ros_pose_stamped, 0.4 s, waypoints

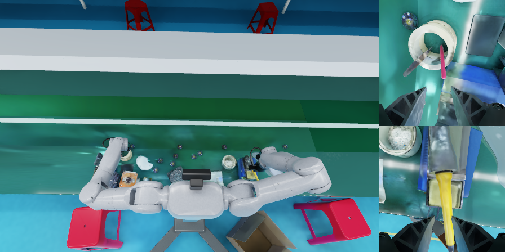R 220 -418 203, -5 0 -100, 13 -99 0, 19. L 352 520 168, 16 34 -93, -97 -10 -20, 30. Camera -119 41 1436, 48 -2 -88, 0 -100 2
right_pose: {position: {x: 0.2196, y: -0.4180, z: 0.2028}, orientation: {x: -0.998, y: -0.063, z: 0.024, w: 0.000}}
right_gripper: {position: 0.0190}
left_pose: {position: {x: 0.3524, y: 0.5196, z: 0.1677}, orientation: {x: -0.739, y: 0.646, z: 0.051, w: 0.183}}
left_gripper: {position: 0.0298}

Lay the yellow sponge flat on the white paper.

right_pose: {position: {x: 0.2192, y: -0.4195, z: 0.1850}, orientation: {x: -0.998, y: -0.053, z: 0.027, w: -0.001}}
right_gripper: {position: 0.0627}
left_pose: {position: {x: 0.3524, y: 0.5197, z: 0.1677}, orientation: {x: -0.740, y: 0.646, z: 0.051, w: 0.183}}
left_gripper: {position: 0.0301}
